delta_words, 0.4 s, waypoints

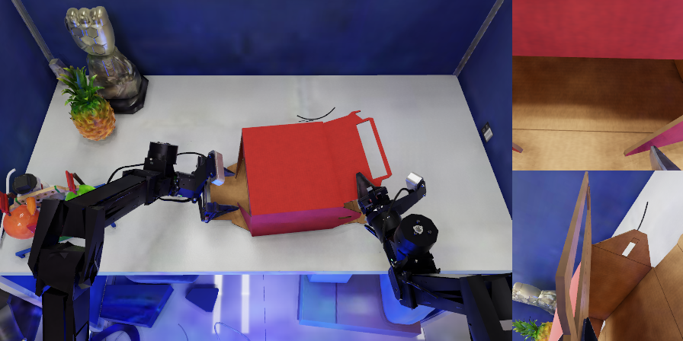R 221 703 409, -30 9 95, 42 91 5, 3. L -55 807 438, 90 42 11, 12 -1 -99, 88. Camera 846, 0 85 52, 100 0 0

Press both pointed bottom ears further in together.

R left 2 up 1 near 1 ccw 1 close 3 L right 24 down 2 away 5 ccw 1 tipleft 1 open 1
